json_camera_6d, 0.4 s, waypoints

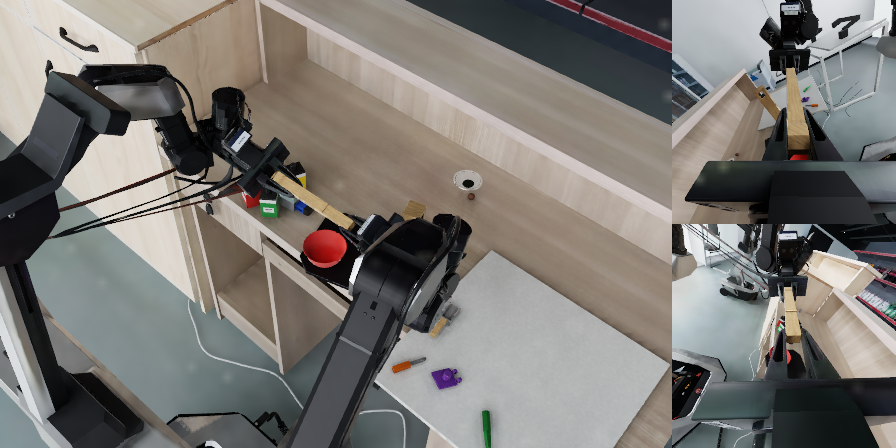R 22 2 1081, -72 -48 50, 60 -79 12, 18. L -73 -61 1148, 75 51 -42, -61 78 -13, 18. Camera 1073, 0 -66 -75
{"right": {"position": [0.022, 0.002, 1.081], "rotation": [-0.333, -0.388, -0.860, 0.604, -0.788, 0.122], "gripper": 0.018}, "left": {"position": [-0.073, -0.061, 1.148], "rotation": [-0.267, -0.352, -0.897, -0.610, 0.782, -0.126], "gripper": 0.018}}

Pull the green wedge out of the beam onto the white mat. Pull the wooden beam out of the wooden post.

{"right": {"position": [0.023, 0.001, 1.080], "rotation": [-0.342, -0.386, -0.857, 0.606, -0.787, 0.113], "gripper": 0.000}, "left": {"position": [-0.073, -0.061, 1.148], "rotation": [-0.269, -0.350, -0.897, -0.609, 0.784, -0.123], "gripper": 0.042}}
